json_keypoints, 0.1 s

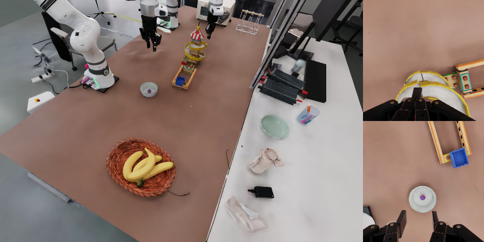R 340 -398 320, 0 0 -100, 98 -19 0, 44. L 551 42 250, 1 1 -100, -14 -99 -1, 0. Camera 851 -1151 851, -20 55 -81, 90 43 7
{"right": {"points": [340.0, -398.0, 440.1, 308.2, -391.7, 320.2, 371.2, -403.6, 320.0]}, "left": {"points": [550.0, 41.7, 370.3, 549.3, 32.3, 250.2, 552.1, 52.3, 250.4]}}

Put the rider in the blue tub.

{"right": {"points": [337.0, -410.1, 402.1, 306.1, -404.1, 282.1, 368.4, -417.0, 282.2]}, "left": {"points": [549.7, 40.0, 363.6, 549.1, 29.7, 243.6, 549.9, 50.1, 243.6]}}
